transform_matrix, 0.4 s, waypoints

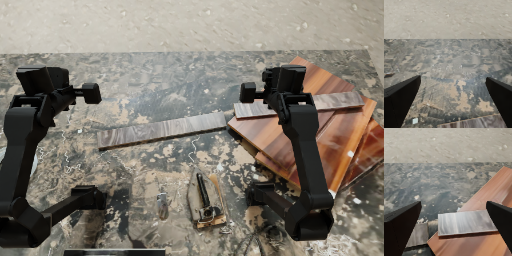R 354 -311 280, 77 0 -64, 0 -100 0, 86. L 357 312 289, 78 0 -63, -1 -100 -2, 86. Camera -16 -50 861, 36 -2 -93, -2 -100 1
right matrix: 0.644 -0.004 0.765 0.354 -0.003 -1.000 -0.002 -0.311 0.765 -0.001 -0.644 0.280; gripper: 0.086
left matrix: 0.631 -0.014 0.776 0.357 -0.023 -1.000 0.000 0.312 0.775 -0.018 -0.631 0.289; gripper: 0.086

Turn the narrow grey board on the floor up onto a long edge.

right matrix: 0.677 0.095 0.730 0.350 0.078 -0.995 0.057 -0.288 0.732 0.018 -0.682 0.269
left matrix: 0.662 0.099 0.743 0.352 0.097 -0.994 0.046 0.305 0.743 0.041 -0.668 0.276
